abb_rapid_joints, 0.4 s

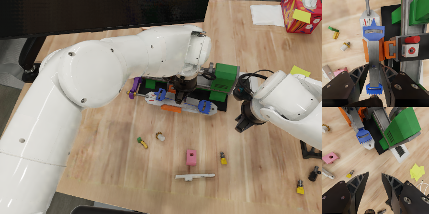R joints 28 -28 -41 -116 81 58 -3, 414 -241 172, 30 1 -95, 77 -59 24, 32. L joints -12 -100 52 -50 116 -26 58, 488 -42 117, -1 -2 -100, 98 -19 0, 24. Camera 81 -15 802, 47 6 -88, 13 -99 0
T_ROB_R: MoveAbsJ [28.0,-27.7,-41.3,-116.3,81.0,58.3,-2.6], vmax, fine, tool0;
T_ROB_R: g_MoveTo 32.5;
T_ROB_L: MoveAbsJ [-11.7,-99.9,52.3,-50.3,115.6,-25.7,57.8], vmax, fine, tool0;
T_ROB_L: g_MoveTo 24.0;

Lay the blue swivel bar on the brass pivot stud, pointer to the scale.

T_ROB_R: g_MoveTo 32.6;
T_ROB_L: MoveAbsJ [-9.7,-100.4,52.8,-48.9,115.9,-25.2,57.1], vmax, fine, tool0;
T_ROB_L: g_MoveTo 0.0;
